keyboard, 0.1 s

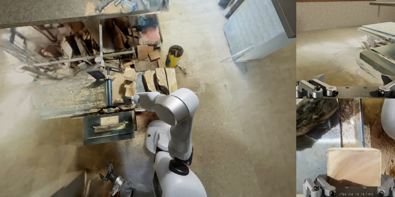R -59 882 90, 0 100 -1, 4 -1 -100, 84. L -432 870 -519, -88 29 38, 39 0 92, 102. Camera 968, 0 99 16, 100 0 0

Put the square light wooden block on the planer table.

R> w13 e1 x41
